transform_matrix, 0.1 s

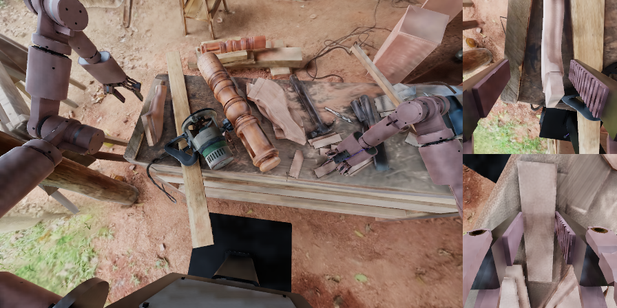R 418 -311 20, -11 20 -97, 85 53 1, 31. L 546 443 203, 7 1 -100, 18 -98 0, 61. Camera 143 -14 740, 38 11 -92, 13 -99 -7
right matrix: -0.518 0.847 -0.114 0.418 0.824 0.531 0.197 -0.311 0.228 0.008 -0.974 0.020; gripper: 0.031
left matrix: 0.981 0.180 0.066 0.546 0.180 -0.984 0.014 0.443 0.067 -0.002 -0.998 0.203; gripper: 0.061

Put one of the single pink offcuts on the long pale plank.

right matrix: -0.479 0.852 -0.210 0.420 0.775 0.523 0.354 -0.314 0.412 0.007 -0.911 0.022; gripper: 0.021
left matrix: 0.981 0.179 0.068 0.546 0.179 -0.984 0.014 0.443 0.069 -0.002 -0.998 0.203; gripper: 0.062
